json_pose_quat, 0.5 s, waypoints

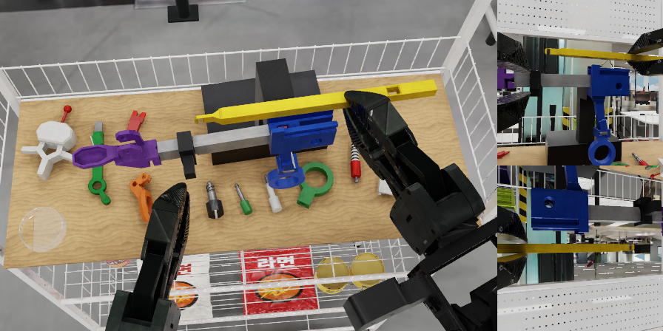R 553 -98 247, 91 42 0, 0 0 100, 12. L 483 95 190, 96 -27 3, 3 -2 -100, 23. Camera 239 38 774, 43 -3 -90, -8 -100 0
{"right": {"position": [0.553, -0.098, 0.247], "rotation": [0.382, 0.383, 0.595, 0.594], "gripper": 0.012}, "left": {"position": [0.483, 0.095, 0.190], "rotation": [0.432, -0.422, 0.552, -0.575], "gripper": 0.023}}

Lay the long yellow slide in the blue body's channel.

{"right": {"position": [0.553, -0.098, 0.239], "rotation": [0.383, 0.380, 0.596, 0.595], "gripper": 0.000}, "left": {"rotation": [0.432, -0.424, 0.551, -0.575], "gripper": 0.024}}
